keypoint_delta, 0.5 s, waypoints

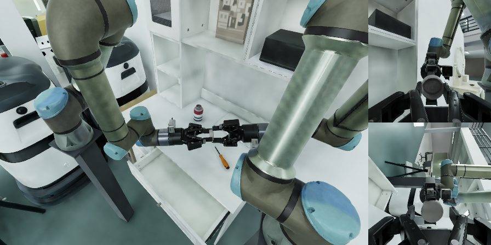R 125 551 496, -99 14 8, -14 -99 1, 71. L 108 558 496, 99 -14 -7, -7 0 -100, 44. Camera 870, 0 70 72, 100 0 0

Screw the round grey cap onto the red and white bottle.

R500500500494458501506544500 L500500500503500539497500460
